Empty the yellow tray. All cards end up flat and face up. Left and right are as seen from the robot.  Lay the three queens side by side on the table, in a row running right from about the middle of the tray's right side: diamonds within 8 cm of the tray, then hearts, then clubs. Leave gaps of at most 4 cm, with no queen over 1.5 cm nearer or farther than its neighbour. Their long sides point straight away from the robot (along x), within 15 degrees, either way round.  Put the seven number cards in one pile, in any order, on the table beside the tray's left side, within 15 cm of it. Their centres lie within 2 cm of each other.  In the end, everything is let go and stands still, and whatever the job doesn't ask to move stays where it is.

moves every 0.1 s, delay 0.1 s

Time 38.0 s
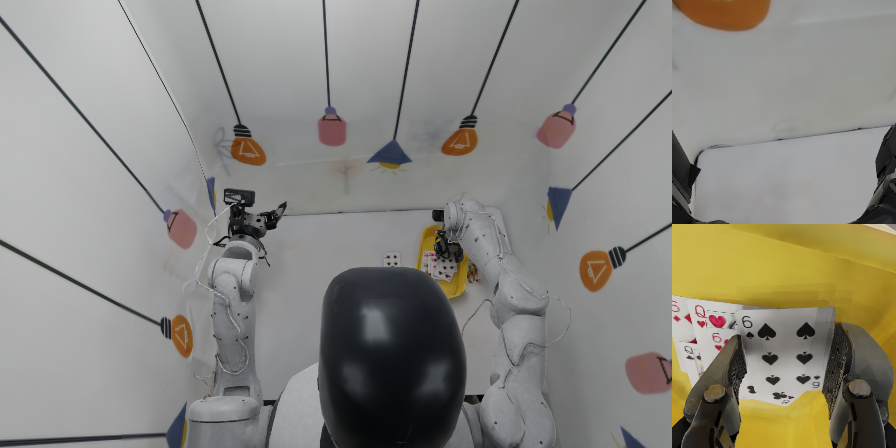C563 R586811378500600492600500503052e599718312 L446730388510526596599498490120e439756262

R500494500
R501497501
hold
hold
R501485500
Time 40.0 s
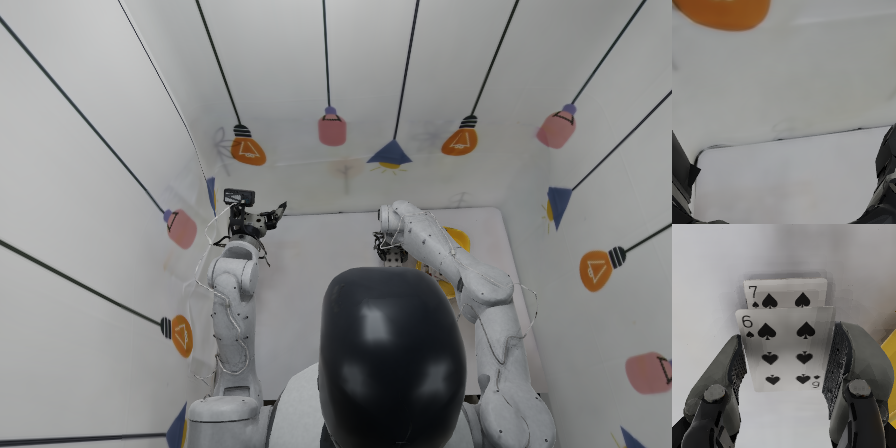C563 R542810376503600497600497501052e580718317 L446730388510526596599498490120e439756262

R498509500
R499503499
hold
hold
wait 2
R500500501500500501536
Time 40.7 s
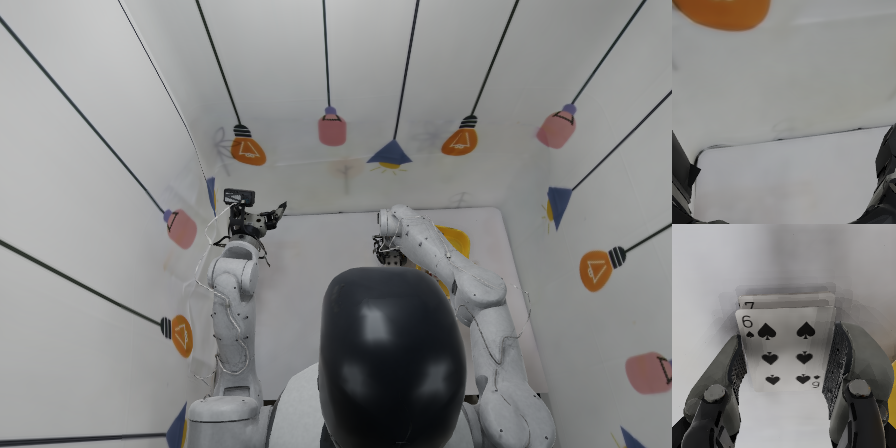C563 R541811376503600497600497501057e578720316 L446730388510526596599498490120e439756262

R500500501500500500536
R500500500500500500524
R499500499500500500506
hold
hold
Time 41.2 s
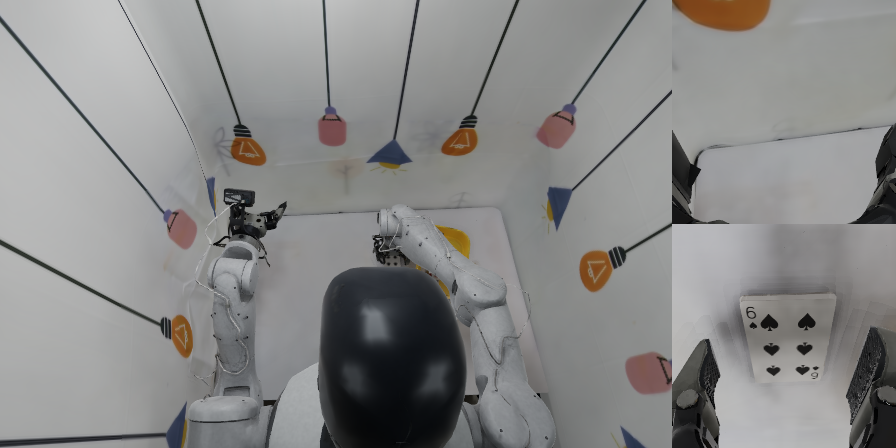C563 R541811376503600497600497501086e579719317 L446730388510526596599498490120e439756262

hold
R500483500
R500466500
R505454502501495501500
R511452501502490502500
R529466499504480503500
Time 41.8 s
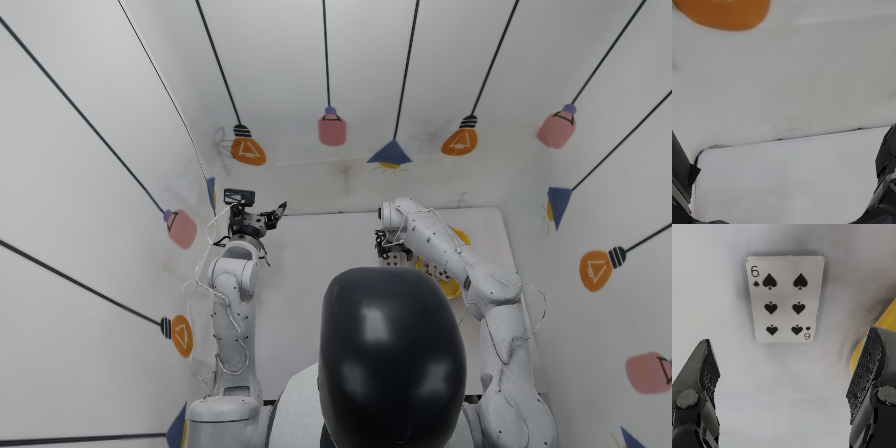C563 R543796375502600497600498507086e590713316 L446730388510526596599498490120e439756262

R542481496504471505500
R555495492504463506500
R559500492506457507500
R562502490506458507500
R562502489505460507500
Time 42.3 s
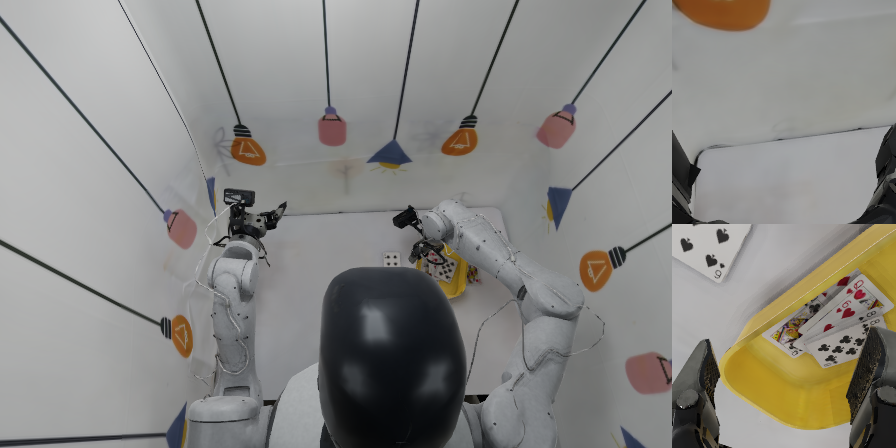C563 R572792371486599503564506576086e615707306 L446730388510526596599498490120e439756262

R551501492503473504500
R540501495502485502500
R519500499501493501500
R508500500
hold
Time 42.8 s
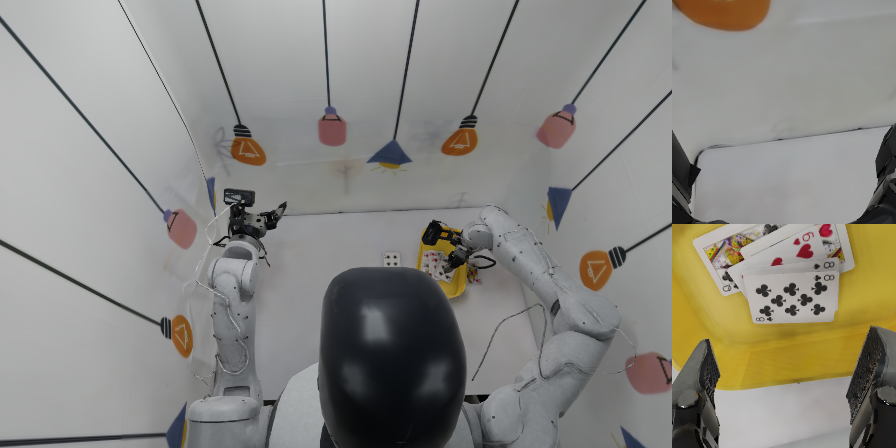C563 R585793369483598502547506588086e624706299 L446730388510526596599498490120e439756262

hold
R501513499500498500500
R502527497501496499500
R503539495500497498500
R501541496
R500532497
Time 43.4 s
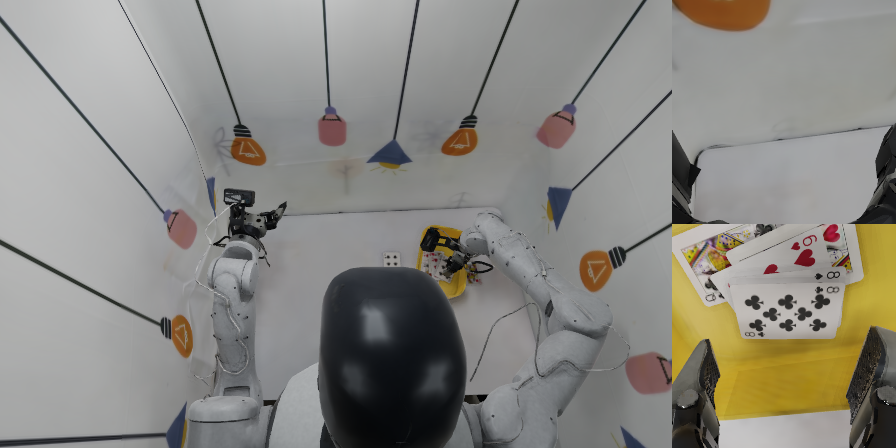C563 R586805369484599503544504590086e622709300 L446730388510526596599498490120e439756262

R501522497
R500513499
R500509500
R500504500
hold
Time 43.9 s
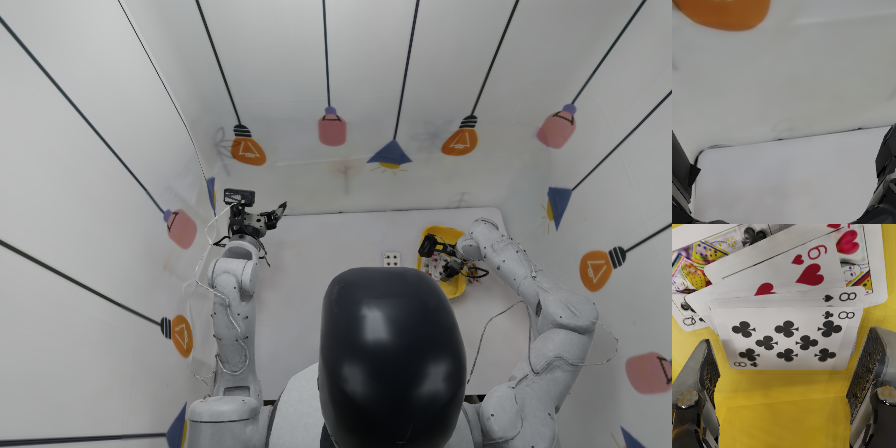C563 R586812368484599503544505590086e619713301 L446730388510526596599498490120e439756262

hold
hold
R499501500
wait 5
R500501500500499500495
R500501500500499500495
R500500500500500500495
R500500500500500500495
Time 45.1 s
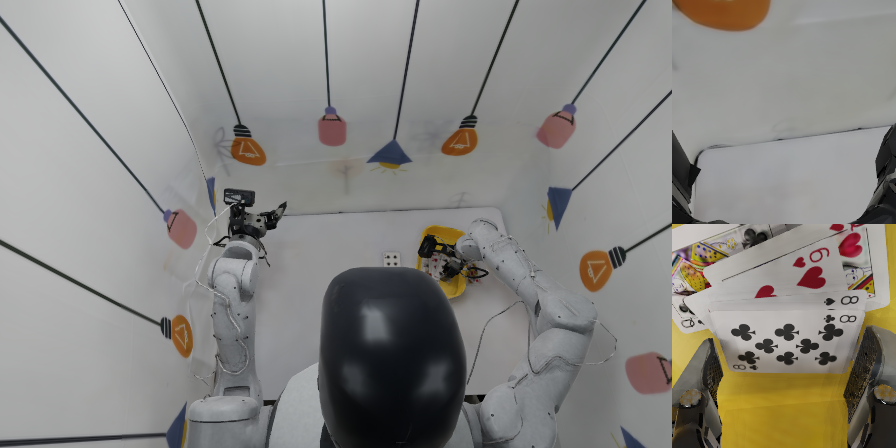C563 R586812368484599502543505590082e619713302 L446730388510526596599498490120e439756262

R500500500500500500495
R500500500500500500495
R500500500500500500495
R500500500500500500495
R500500500500500500495
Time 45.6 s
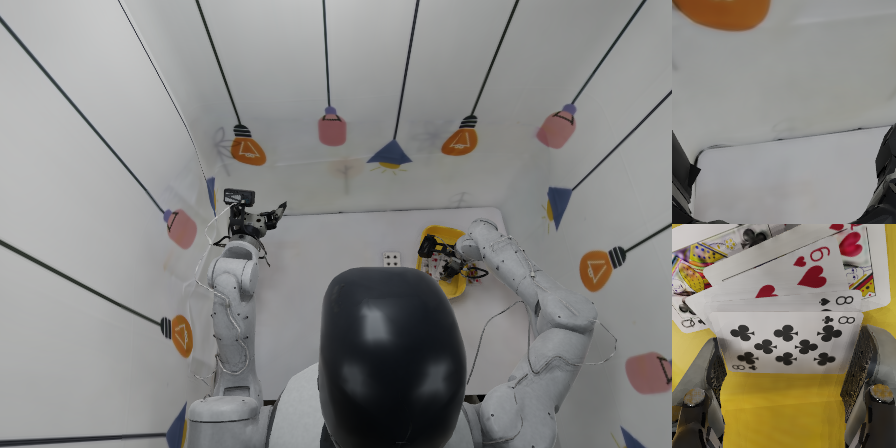C563 R586812368484599502543505590078e619713302 L446730388510526596599498490120e439756262

R500500500500500500508
hold
hold
hold
R500486500
R500472500
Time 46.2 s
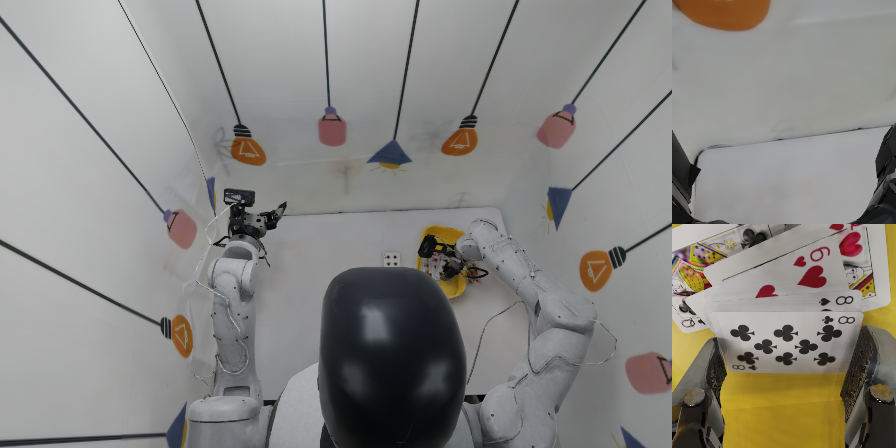C563 R586811367484599501543505590078e619711301 L446730388510526596599498490120e439756262

R496454503501498500500
R492446504501497499500
R473457506502492498500
R457473507502488497500
R439488505501483496500e469505524
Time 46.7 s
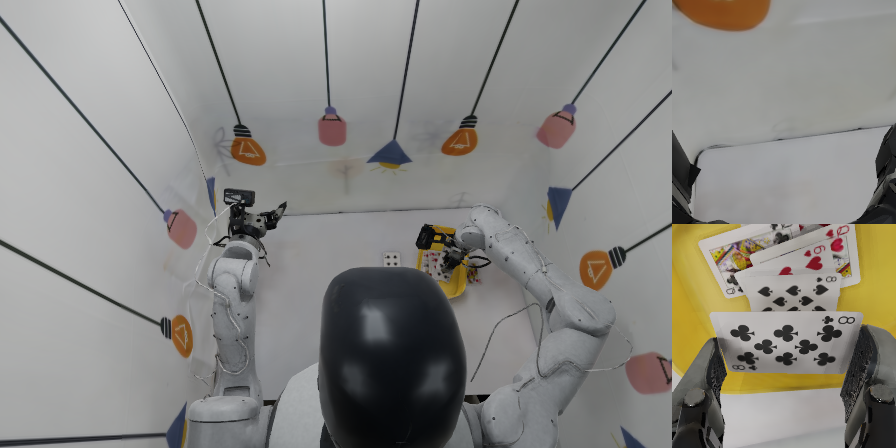C563 R574791369489599501531503595078e616706305 L446730388510526596599498490120e439756262

R433496506501480494500e459508528
R431501505501480495500
R434502505501481495500
R451517505501485495500
R465531504501488496500
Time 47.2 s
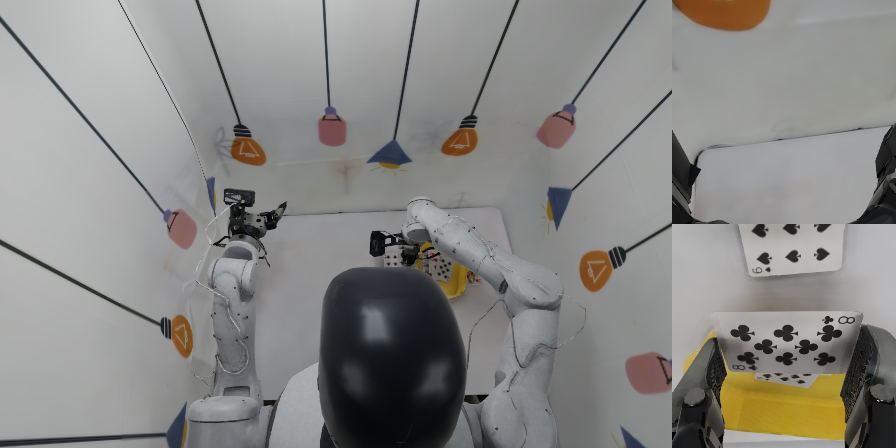C563 R545793373497600501501499600078e599709315 L446730388510526596599498490120e439756262

R486544500499494497500
R495547498
R502535498
R501523498
R500510500
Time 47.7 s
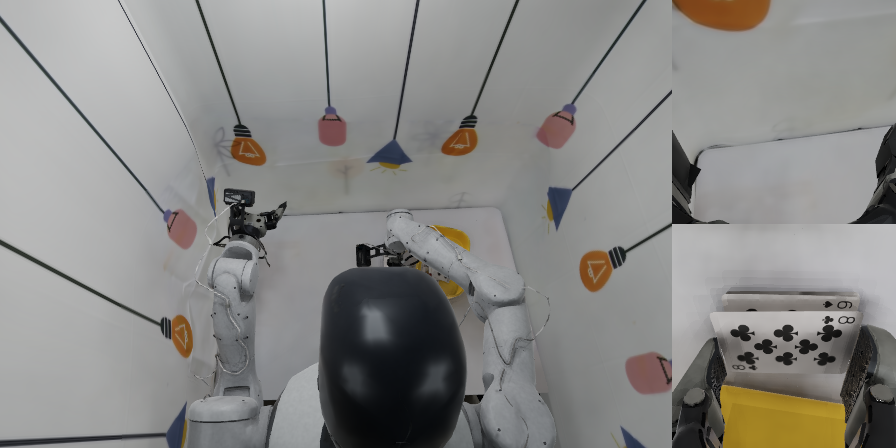C563 R541811373499600500496500600078e587716316 L446730388510526596599498490120e439756262

R501504499
hold
hold
R500500500500500500514
R500500500500500500509
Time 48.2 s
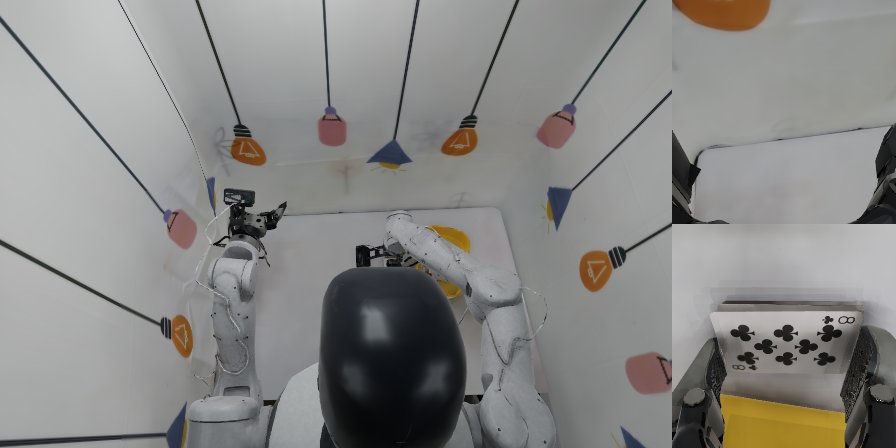C563 R541812372499600500496500600082e586717316 L446730388510526596599498490120e439756262

R500500500500500500505
R500500500
R500500500
hold
R500483500
R500467500
R503455503501506501500
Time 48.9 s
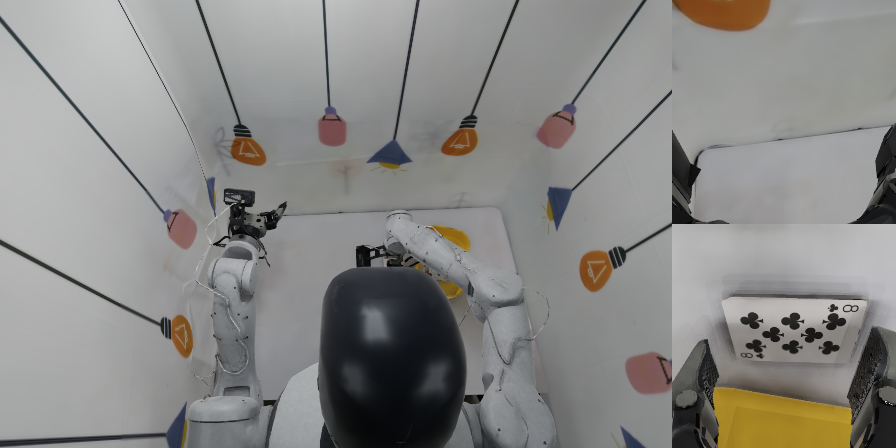C563 R541806372500600499496501600088e590715316 L446730388510526596599498490120e439756262

R507452503501513501500
R520464501500527501500
R529476499500538502500
R536491497499543502500
R533497497498544503500
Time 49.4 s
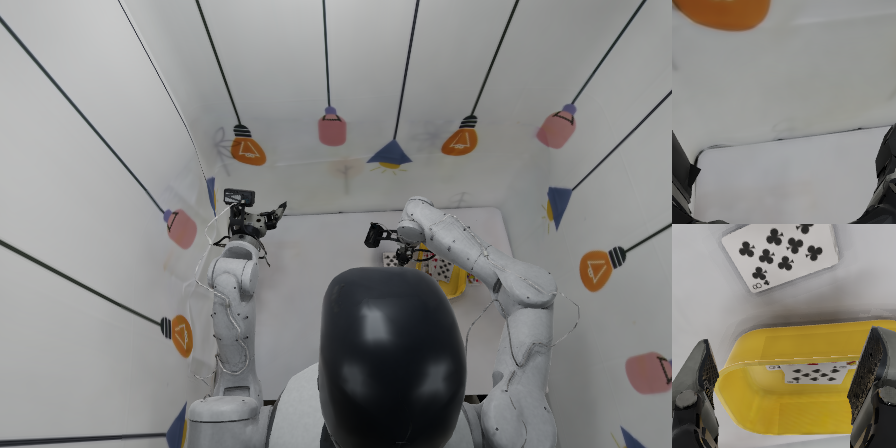C563 R552791372497600500548501587088e602709314 L446730388510526596599498490120e439756262

R532501495498545503500
R532501496498546503500e526498485
R531502495498545503500e525498484
R533501497499545502500
R534501496499545503500
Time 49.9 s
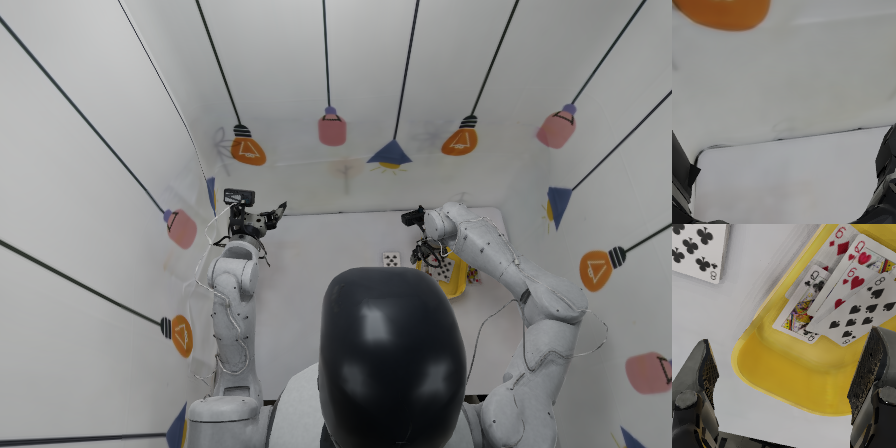C563 R570792369493600503599507513088e616710305 L446730388510526596599498490120e439756262

R537502495498545503500
R536502495499536503500
R532501495499527502500
R517500497499514501500
R504500499500504501500
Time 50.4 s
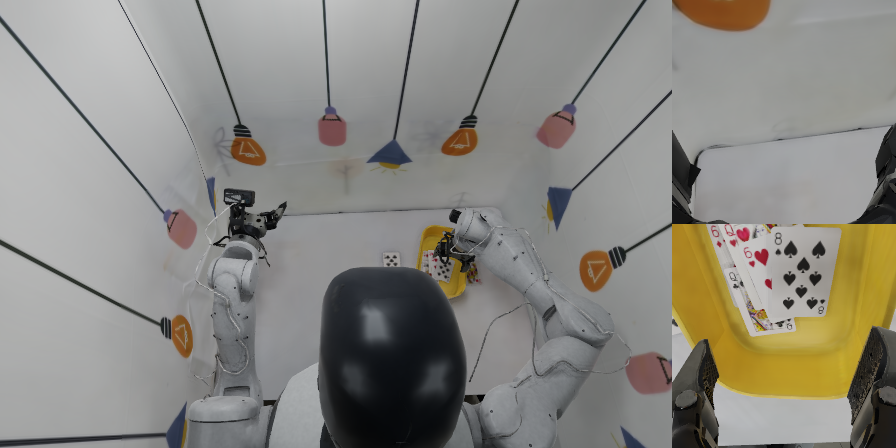C563 R584793368492600505593510464088e623712297 L446730388510526596599498490120e439756262

hold
hold
hold
hold
R498511494500500499471
R496523487499500499471
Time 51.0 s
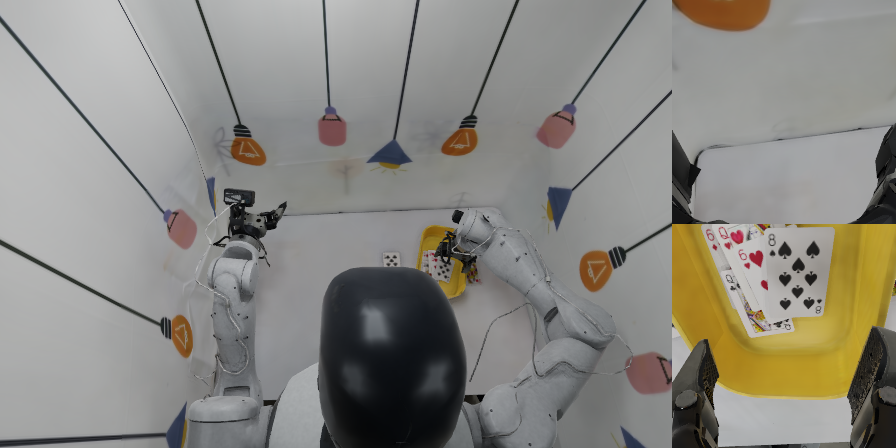C563 R583795367492599506593510464070e623714296 L446730388510526596599498490120e439756262

R496534486498500499482
R498537492
R498531496
R498524498
R498514500
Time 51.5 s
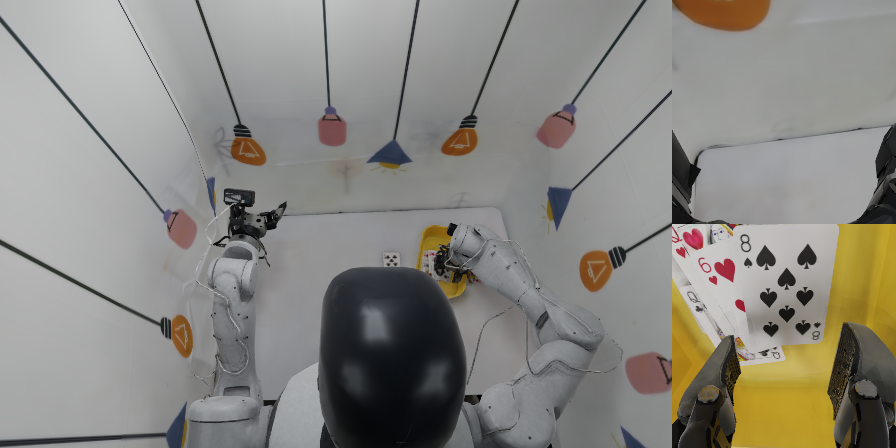C563 R583809364493600505593508464060e622719296 L446730388510526596599498490120e439756262

R498509500
R499504500
R499502500
hold
hold
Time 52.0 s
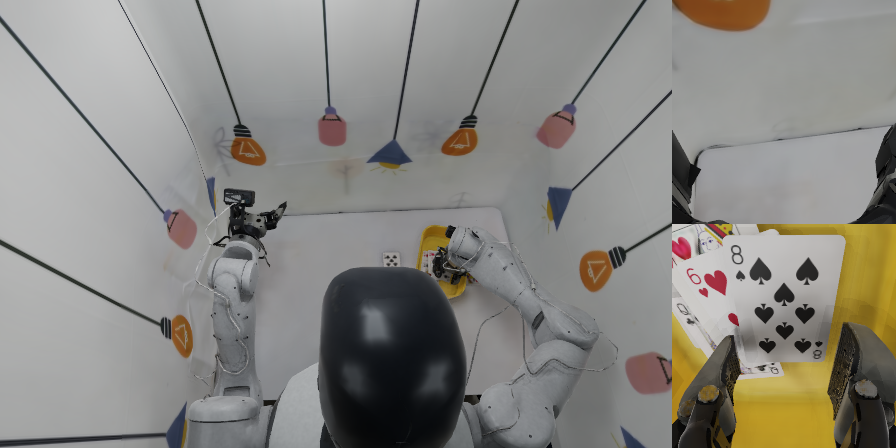C563 R582811364493600504593508464060e620720296 L446730388510526596599498490120e439756262

hold
R498500501500500500495
R497500501500500500495
R497500501500500500495
R498500501500500500495
R499499501500500500495
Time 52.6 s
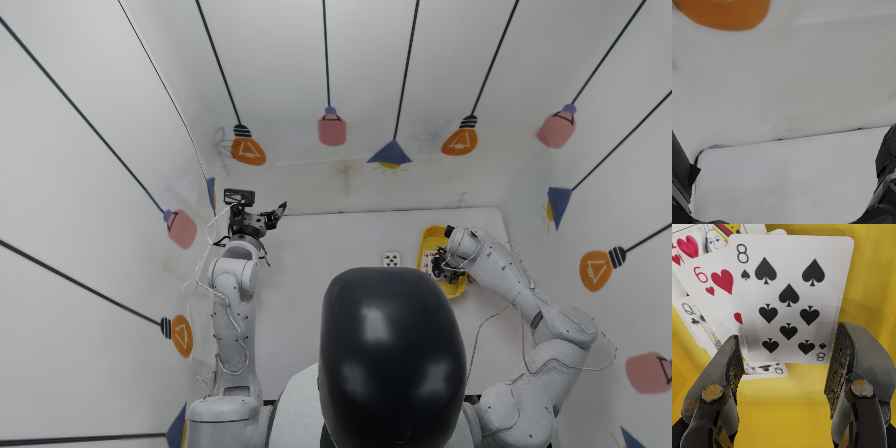C563 R581811364492600504593509464052e620721296 L446730388510526596599498490120e439756262

R500499501500500500495
R500499501500500500495
R500500500500500500495
R499496500500500500495
R499493500500500500508
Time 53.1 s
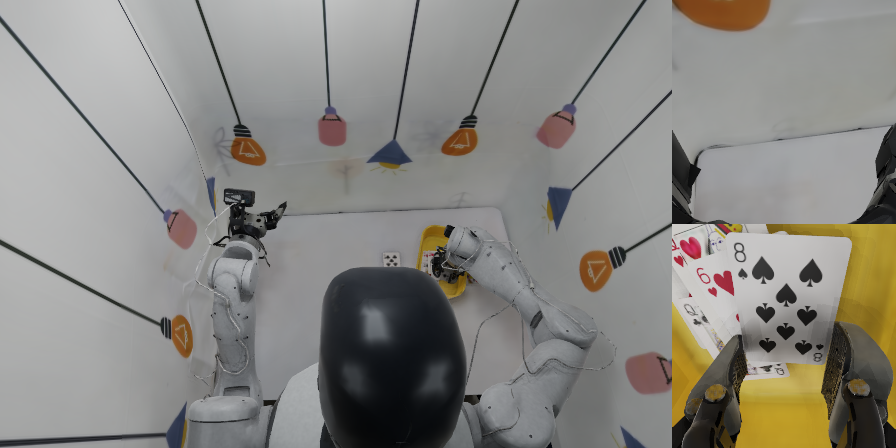C563 R581811364492600504593509464051e620721296 L446730388510526596599498490120e439756262

R500494501
R502498500
R502499500
R502500499
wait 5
R501485500
R501470500
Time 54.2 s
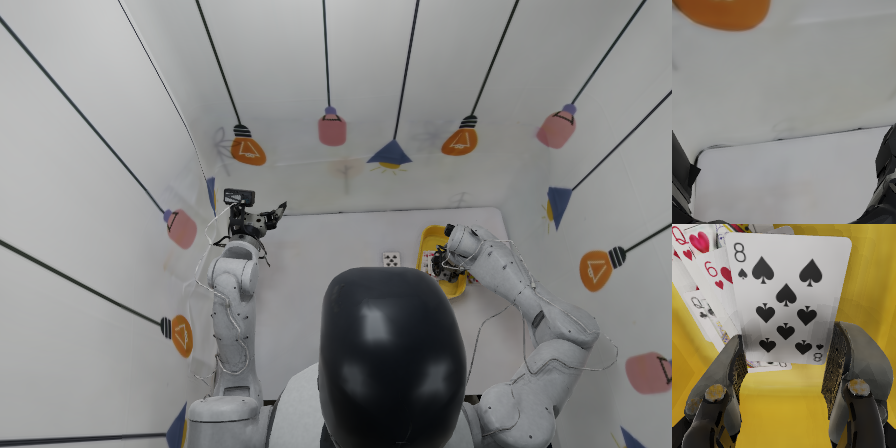C563 R581808363493600503593508464051e621718297 L446730388510526596599498490120e439756262

R492456504501498499500
R484453504501496499500
R461467506502489499500
R447483508502485497500
R430494505500481496500
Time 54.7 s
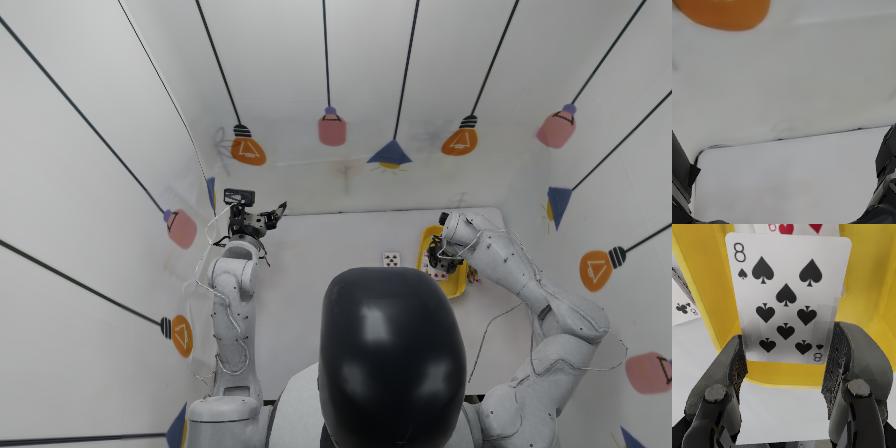C563 R569791365495600504597506476051e617713302 L446730388510526596599498490120e439756262

R428497507500479496500
R440510506501482497500
R453521505501487497500
R476538502500493498500
R489548500500496499500
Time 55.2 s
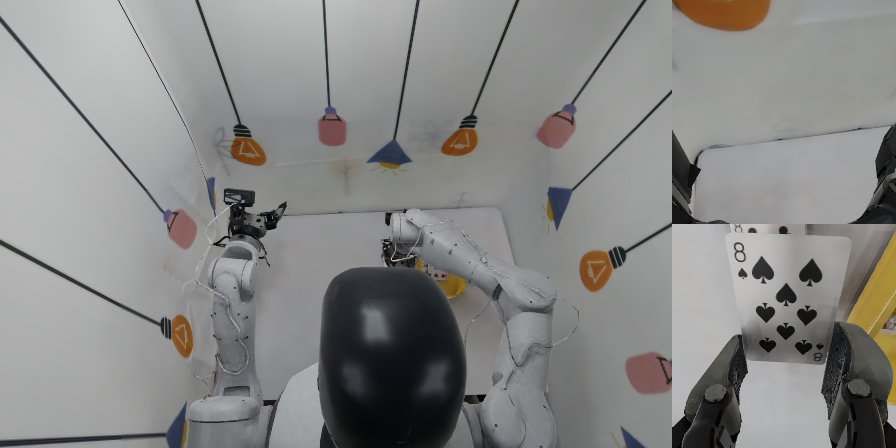C563 R542801369499600505600500503051e598716313 L446730388510526596599498490120e439756262

R500540498
R498526497
R498511500
R499504500
hold
